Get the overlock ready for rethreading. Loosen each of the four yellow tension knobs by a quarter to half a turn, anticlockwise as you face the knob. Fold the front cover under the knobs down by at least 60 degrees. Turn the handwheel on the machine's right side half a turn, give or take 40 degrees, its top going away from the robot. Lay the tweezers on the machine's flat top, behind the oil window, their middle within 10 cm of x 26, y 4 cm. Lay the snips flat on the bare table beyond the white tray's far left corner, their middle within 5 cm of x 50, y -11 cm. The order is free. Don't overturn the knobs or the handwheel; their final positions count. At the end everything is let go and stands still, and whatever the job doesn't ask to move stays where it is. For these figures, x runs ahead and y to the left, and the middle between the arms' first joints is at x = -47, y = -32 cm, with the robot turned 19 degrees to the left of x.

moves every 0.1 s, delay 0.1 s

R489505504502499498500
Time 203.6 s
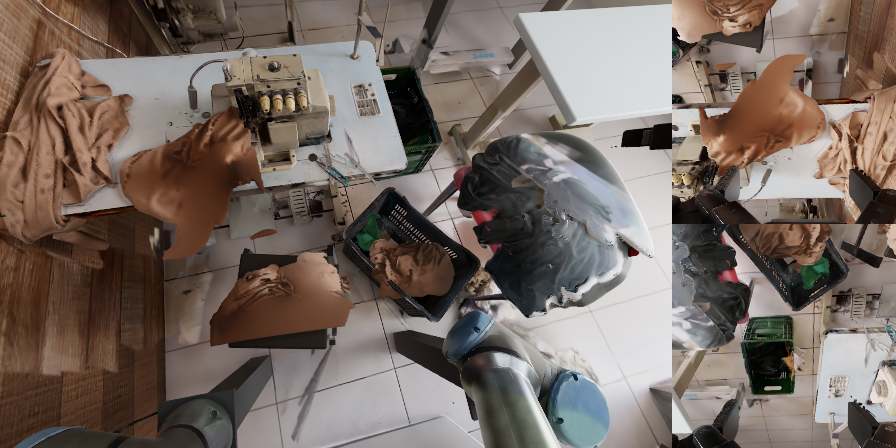C572 R611569307494586551401502485088 L408570276493587549401500487088

R478510507505497497500
R457520514509494494500
R446525518511493493500
R435529522513492491500
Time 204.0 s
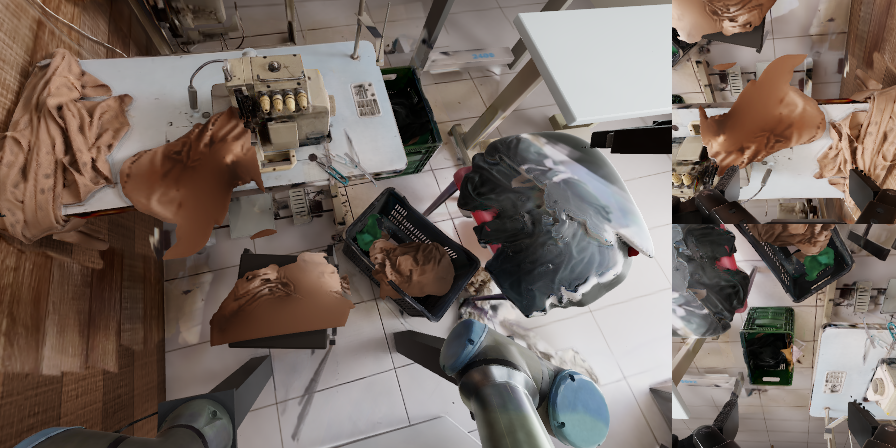C572 R598574311497581558403510480088 L408570276493587549401500487088

R436529522513492491500
R436529521513492491500
R436530521513492491500
R436530521513492491500
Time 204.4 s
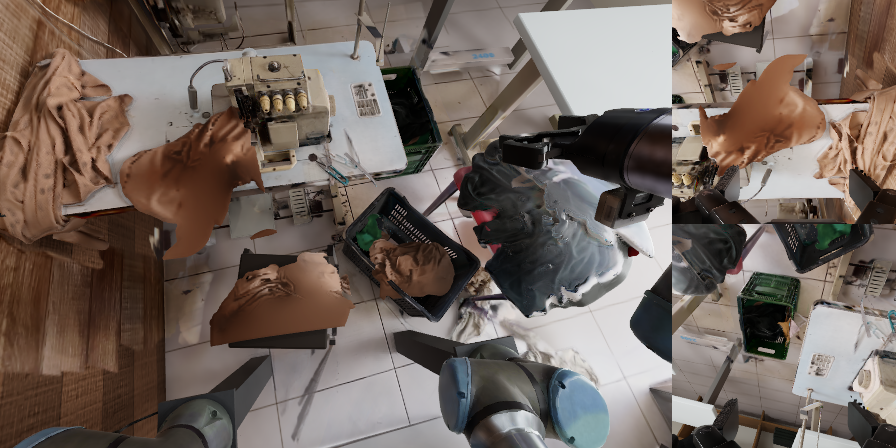C572 R575585319499571571407525474088 L408570276493587549401500487088

R436530521513492491500
R436530521513492491500
R436530521513492491500
R436530521513492491500
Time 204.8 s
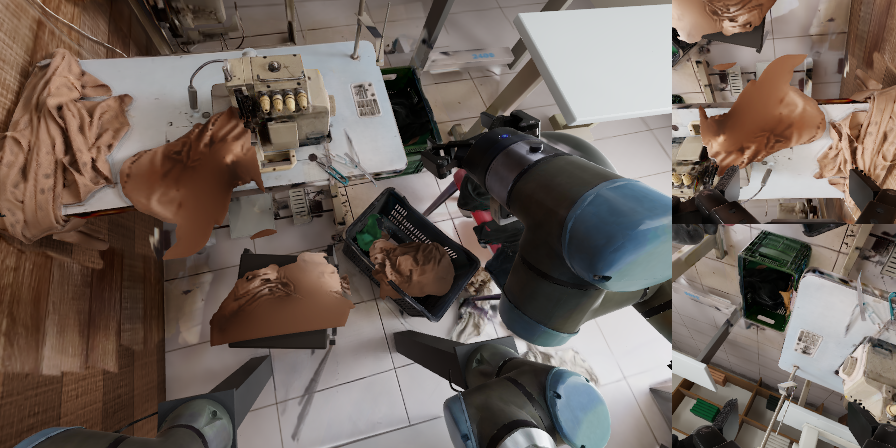C572 R550597329499556583415542470088 L408570276493587549401500487088

R436530521513492491500
R435529521513492491500
R435530521513492491500
R436529521513492491500
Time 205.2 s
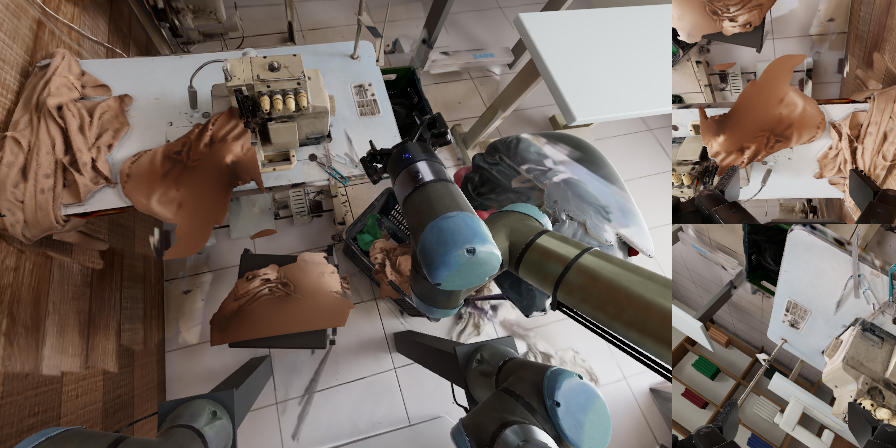C572 R529606335496544590422555470088 L408570276493587549401500487088

R436529521513492491500
R436529521513492491500
R435530521513492491500
R435530521513492491500
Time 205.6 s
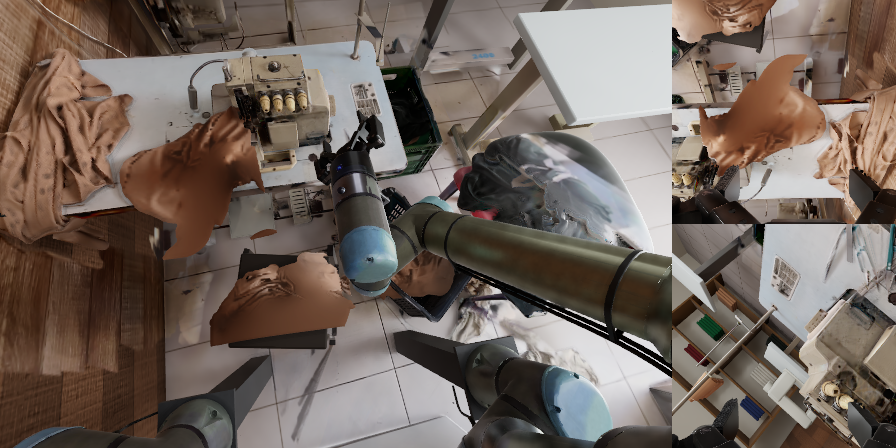C572 R506616343491530595432568472088 L408570276493587549401500487088

R435530521513492490500
R438528520512492491500
R441528519512492491500
R456521514509494494500
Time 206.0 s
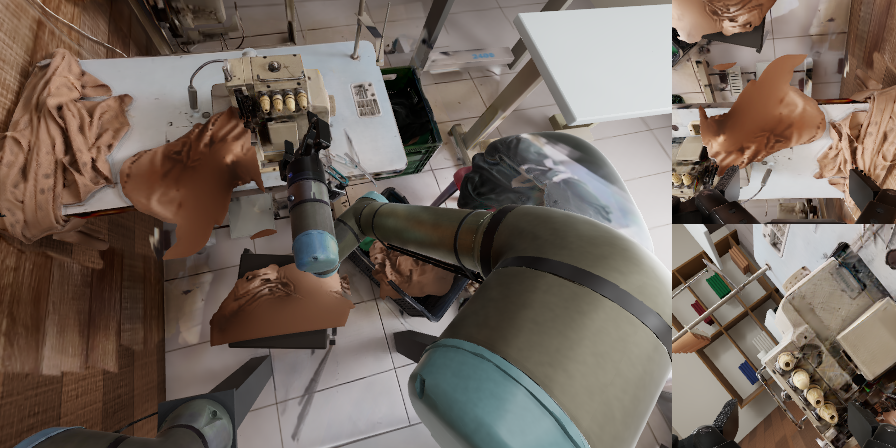C572 R484626351484516597443579478088 L408570276493587549401500487088

R469515509507496496500
R486507504503499498500
R494504501
hold
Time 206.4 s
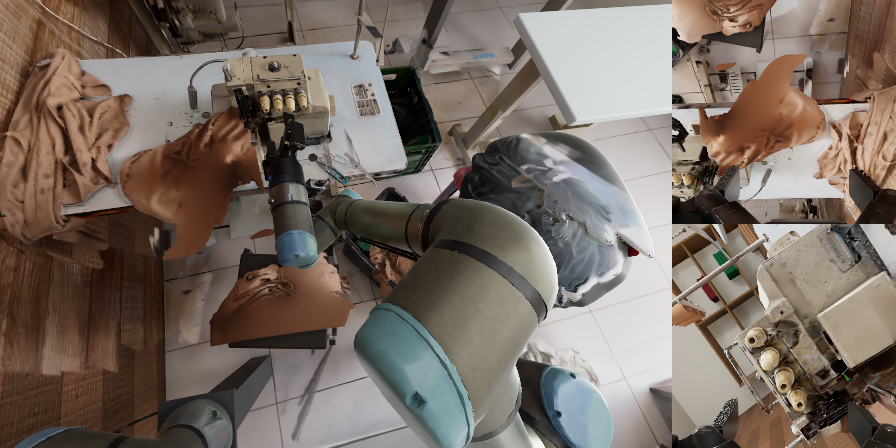C572 R476630353482511598447582481088 L408570276493587549401500487088

hold
hold
hold
R494500504500499500485
R489500509499499500485
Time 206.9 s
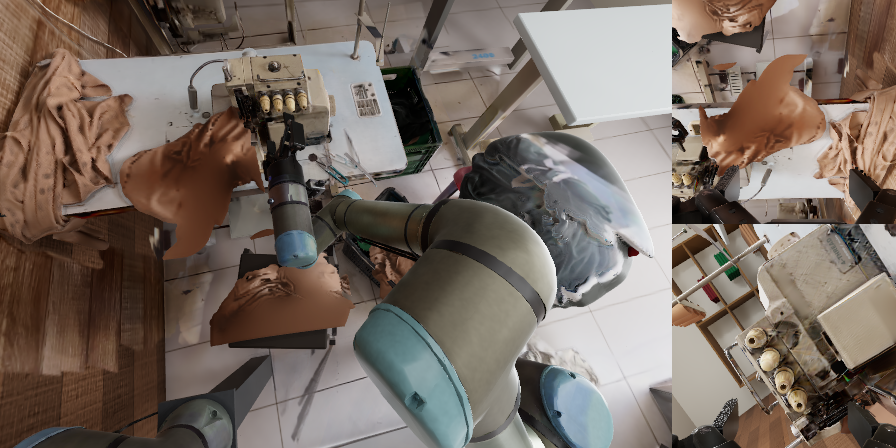C572 R476630353482511598447583481087 L408570276493587549401500487088

R482501518499499501460
R480501523499499501473
R483502525500499501460
R489502525500500500473
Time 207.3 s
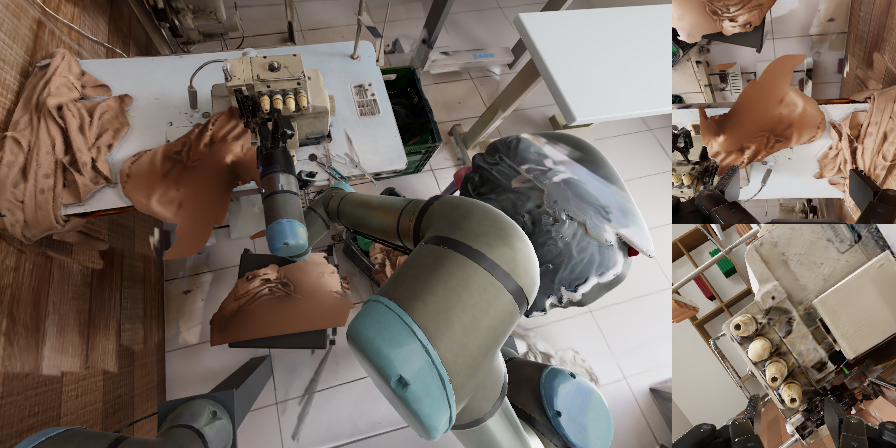C572 R469630361480511597446582479045 L408570276493587549401500487088

R495503519500500500483
R497502513
R499501505
R500500503
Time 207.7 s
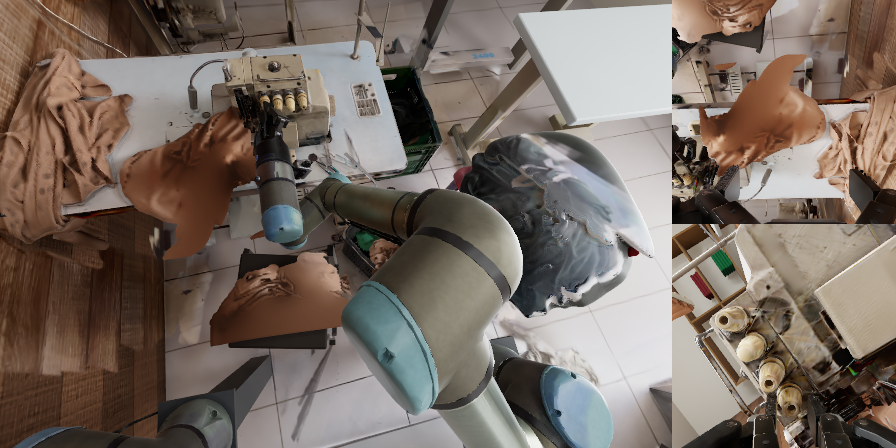C572 R468631366480511597446582479028 L408570276493587549401500487088

hold
hold
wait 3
R500500500500500500473
R500500500500500500472
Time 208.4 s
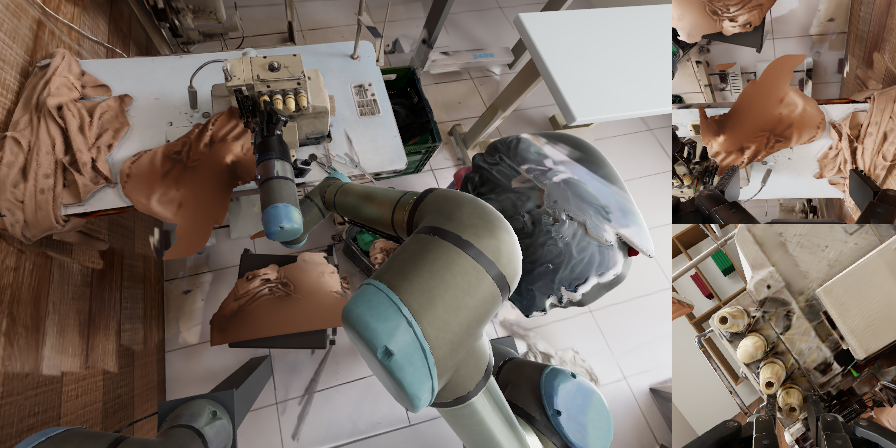C572 R468631366480511597446582479026 L408570276493587549401500487088

R500500500500500500475
R500501500500500500483
R500501500500500500483
R500501500500500500483
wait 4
R500501500503498484490
R500501500507497468490
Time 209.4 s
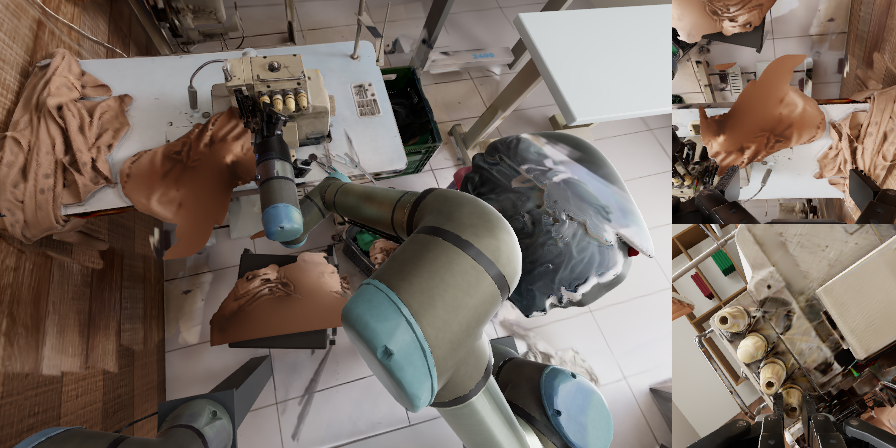C572 R468631366480511597449584480017 L408570276493587549401500487088

R500501500510495451490
R500500500511494446490
R500500500512494444490
R500500500512493446490
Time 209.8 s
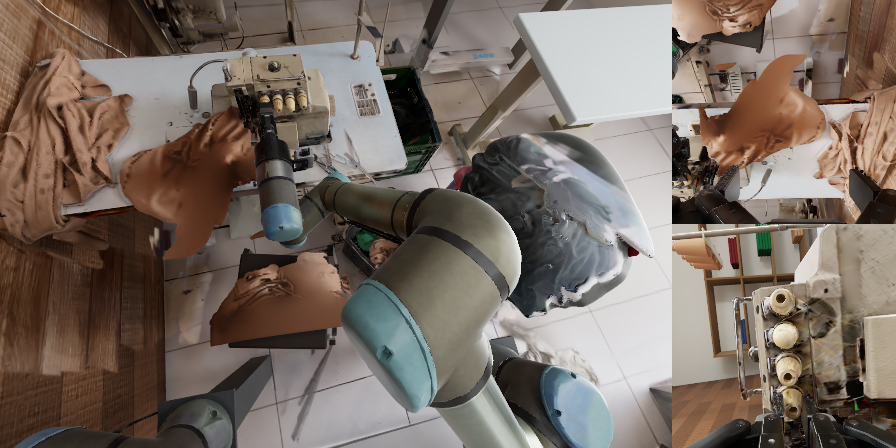C572 R468631366480512597512599491017 L408570276493587549401500487088

R500500500510495456490
R500500500507496465490
R500500500504498481514
R500500500502499490510
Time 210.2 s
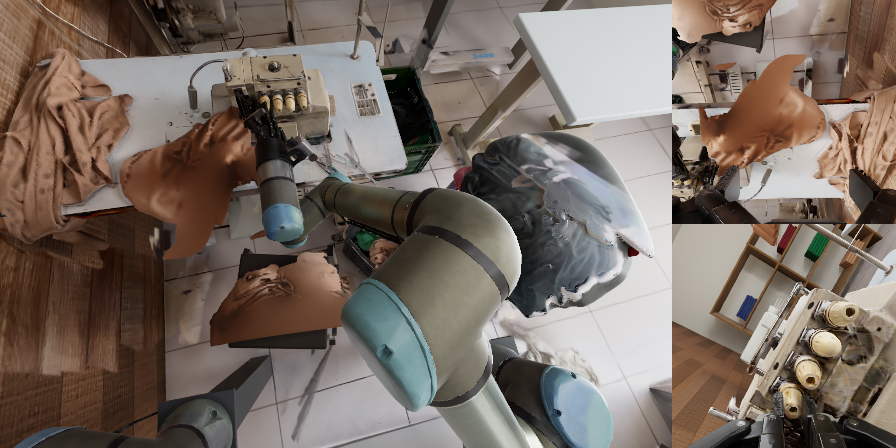C572 R468631366480511597556583502017 L408570276493587549401500487088

R500499500496502519510
R500500500491505540500
R500499499487507560500
R500499499487507562500
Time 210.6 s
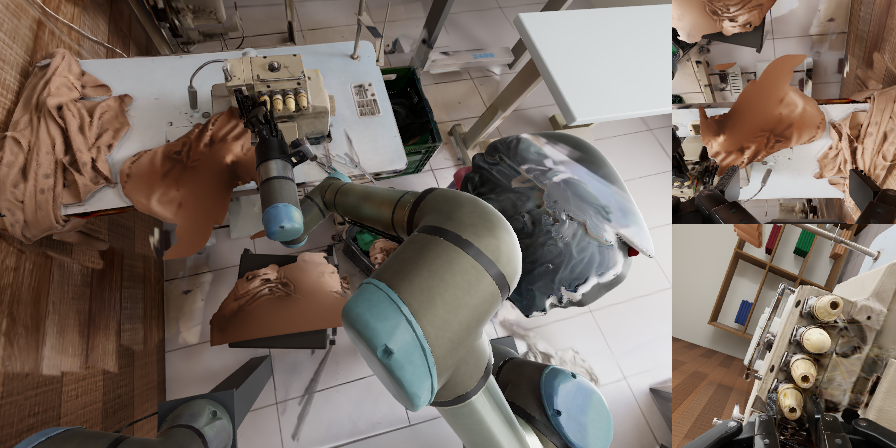C572 R468631366481511597520598493027 L408570276493587549401500487088

R500500499487507562500
R500500499488506559500
R499500499492504539500
R499500499496502521500
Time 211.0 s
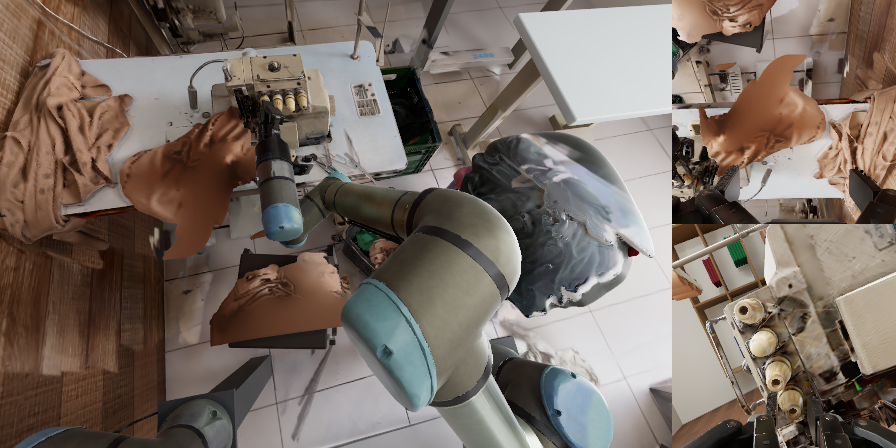C572 R468631366480511597449584480027 L408570276493587549401500487088

R499500500499501504473
R500501500499500502473
R500500499500500500475
R500500499500500500483
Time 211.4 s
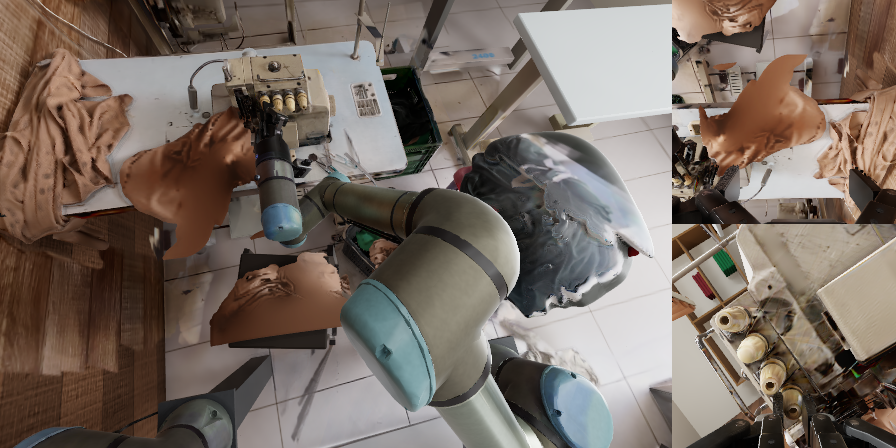C572 R468631366480511597447582480018 L408570276493587549401500487088

R500500499500500500483
R500500499500500500483
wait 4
R500500499503498484490
R500500499506497468490
R500500499510495451490
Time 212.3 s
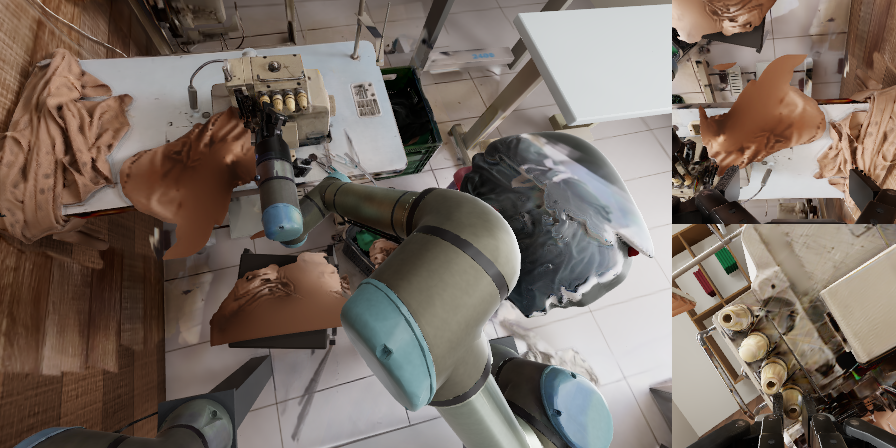C572 R468631366480511597462591482018 L408570276493587549401500487088

R500500499511494447490
R500500499512493445490
R500500499512493447490
R500500499510495456490
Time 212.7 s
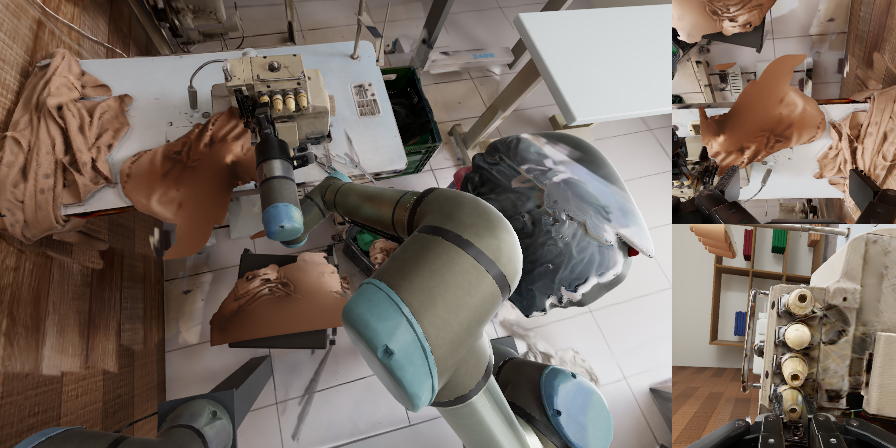C572 R468631366480511597535594496018 L408570276493587549401500487088

R500500499508496464490
R500500499504498480514
R500500499502499490510
R502499491500500500510
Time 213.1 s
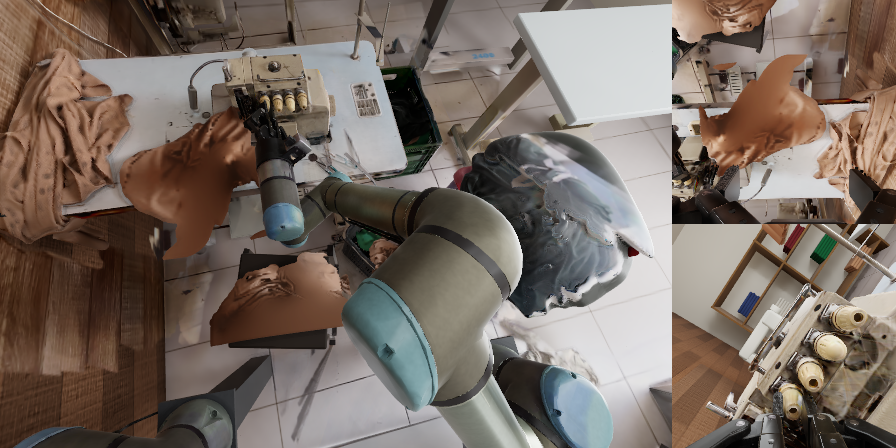C572 R468631366480511597557582502026 L408570276493587549401500487088

R504496483
R508496482496504518500
R511495488492507533500
R514496495488510550500
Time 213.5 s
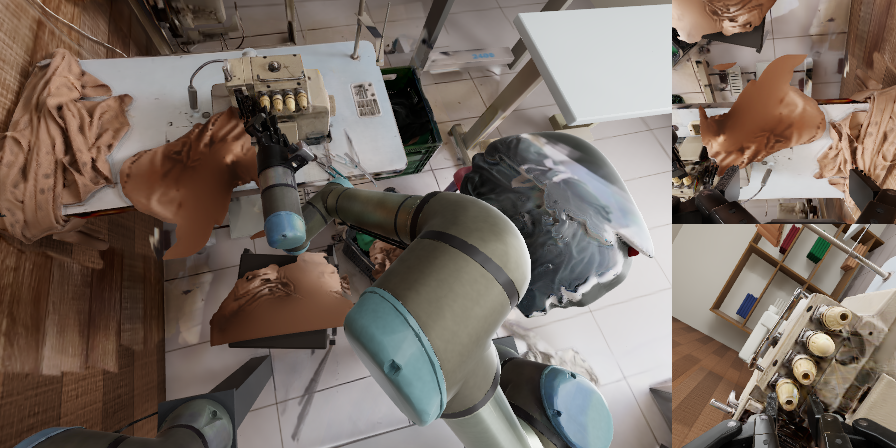C572 R470631361482512598541591496027 L408570276493587549401500487088

R515495497487510553500
R514496501487510554500
R513497504487510551500
R506499511491508543500
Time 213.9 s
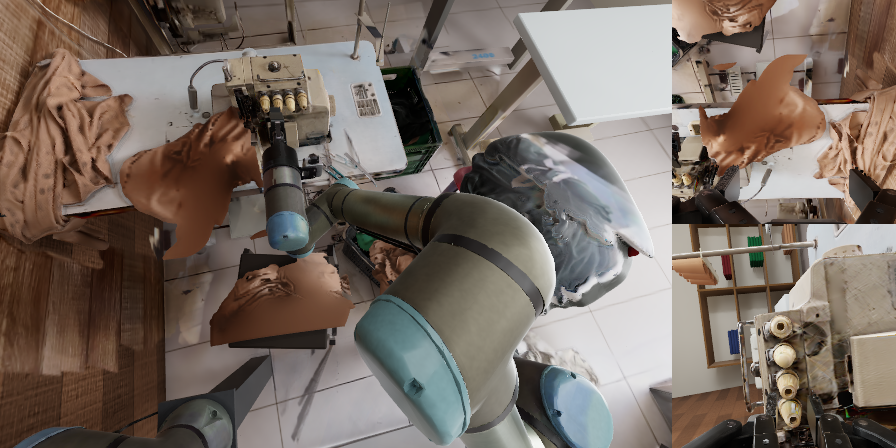C572 R476630362485517597469593479027 L408570276493587549401500487088

R501500515493507535500
R498501514497504519500
R499502509498501508500
R500501503
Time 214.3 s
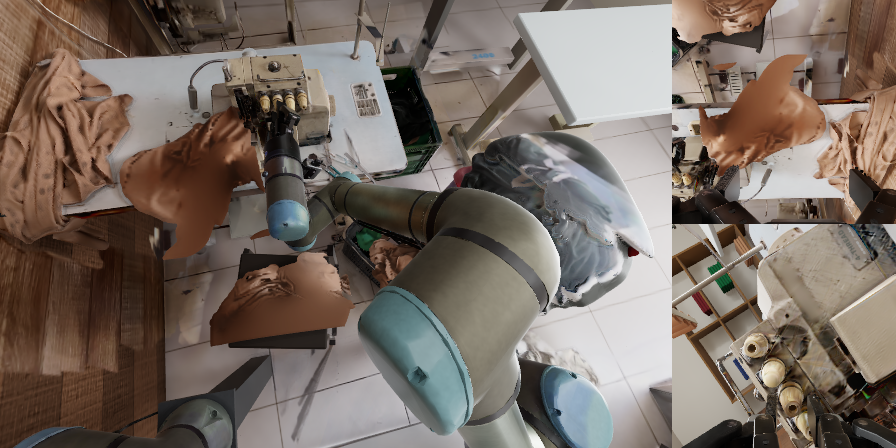C572 R476631366486518597447582477027 L408570276493587549401500487088

hold
hold
hold
R500500500500501500473
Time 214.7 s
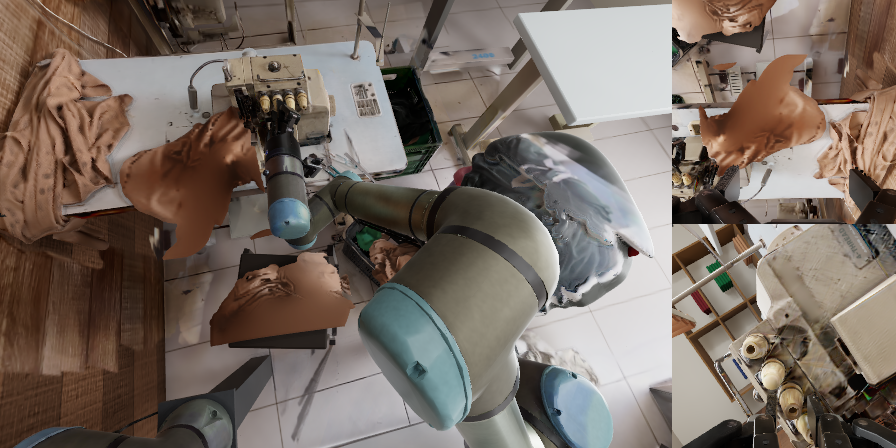C572 R476631366485518597447582477027 L408570276493587549401500487088

R500500500500501500473
R500500500500500500474
R499500499500500500483
R499500499500500500483
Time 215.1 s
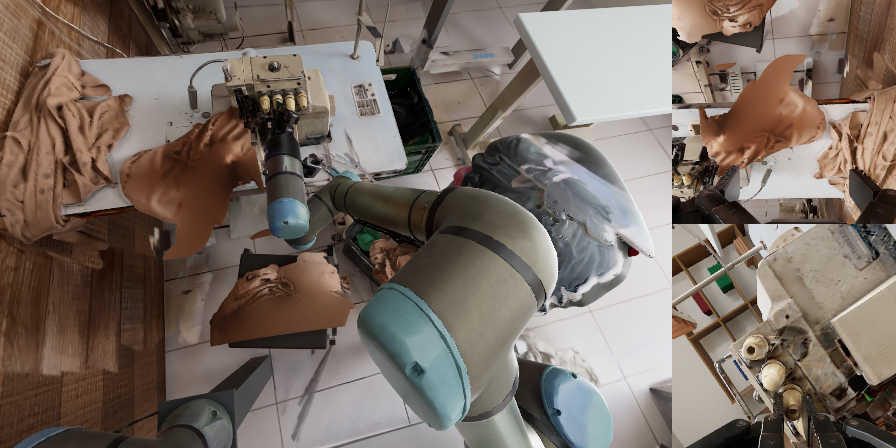C572 R476631366485518597447582477017 L408570276493587549401500487088

R500500500500500500483
R499500499
hold
hold
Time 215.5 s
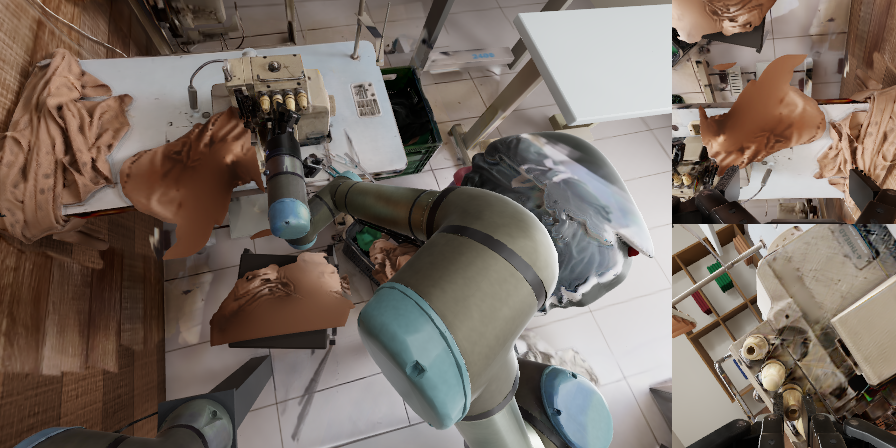C572 R476631366485518597447582477017 L408570276493587549401500487088

hold
R499500500503497484490
R499500500505495468490
R499500499508492451490
R500500499508491447490
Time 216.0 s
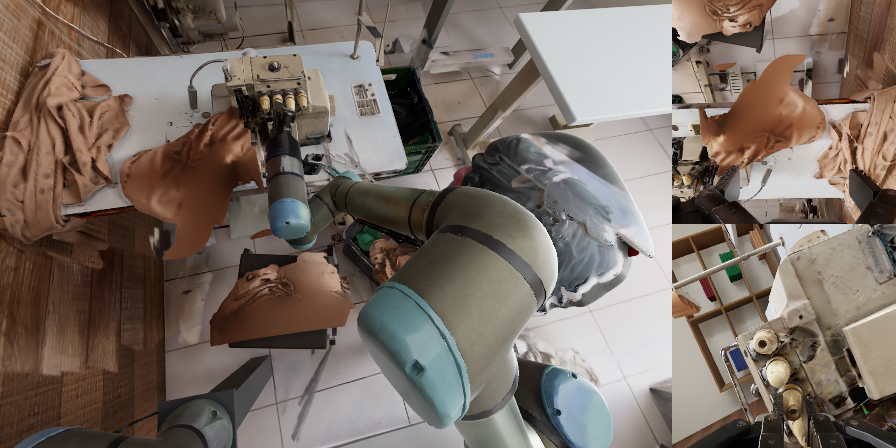C572 R476631366486518597477595480017 L408570276493587549401500487088

R500500500509490445490
R499500500508490446490
R499500500507492456490
R499500500506494464490
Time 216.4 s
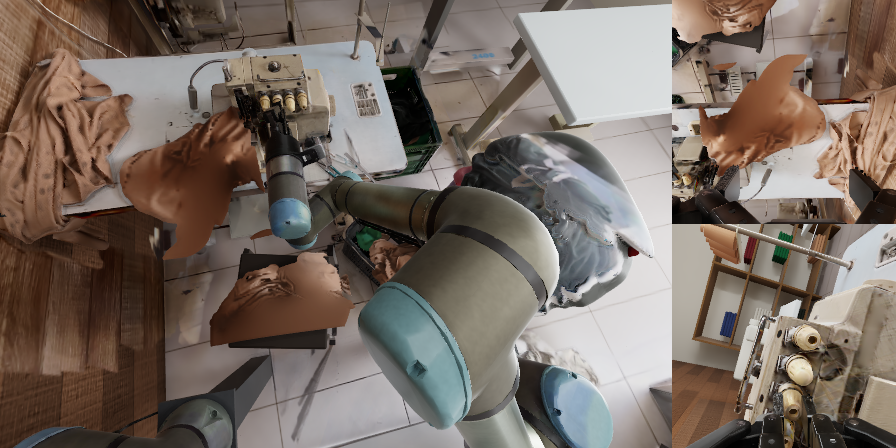C572 R476631366485518597548587491017 L408570276493587549401500487088

R499500499503497480514
R499500500502498490510
R500500500497503520510
R500499500494507541500
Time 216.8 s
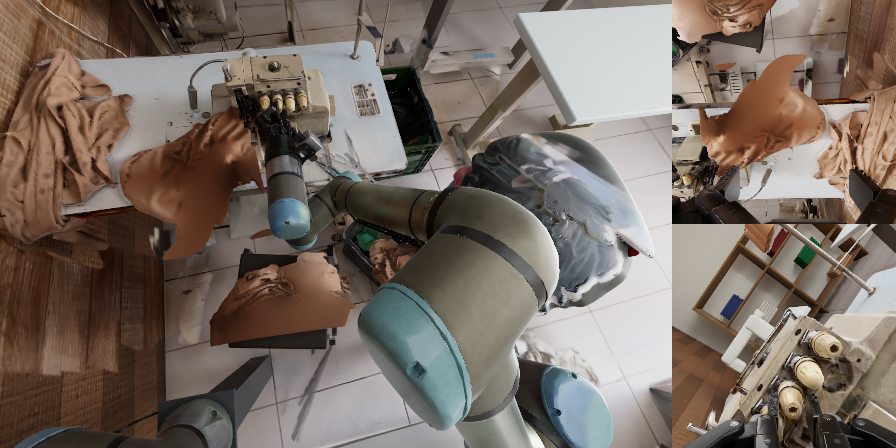C572 R475630366485517597556583494028 L408570276493587549401500487088

R501501500490511560500
R500501500489511562500
R500500500490511561500
R500500500490511558500
